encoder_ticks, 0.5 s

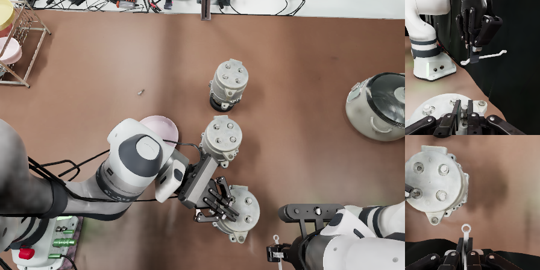R joints 72 -44 28 -160 21 125 80, -53 -173 250, 1 13 -99, 2 -99 -13, 7. L joints -21 0 -56 -142 -110 134 134, 22 -65 231, -50 -77 -39, -86 50 12, 13. Camera -2 20 838, 37 -1 -93, 2 -100 2
2868,1547,2362,226,2285,3474,2961,7,1815,2053,1411,430,795,3570,3573,13

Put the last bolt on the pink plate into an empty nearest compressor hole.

2868,1547,2362,226,2285,3474,2961,0,1815,2083,1413,429,784,3582,3609,0
